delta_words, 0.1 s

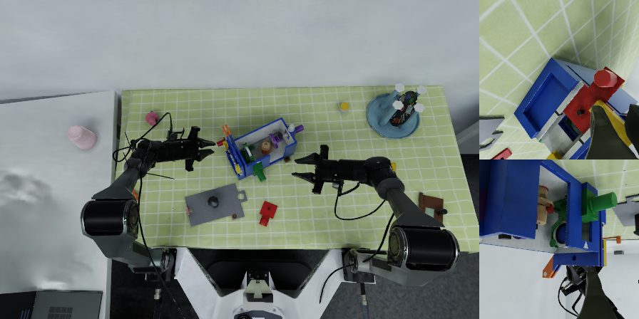R 126 850 266, -83 51 22, -24 3 -97, 33. L -148 888 357, 68 65 34, 23 -63 74, 21. Camera 999, -5 94 33, 100 6 0

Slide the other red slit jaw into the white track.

R right 1 tipaway 0 open 1 L up 10 away 6 tipaway 10 cw 8 tipleft 7 close 1
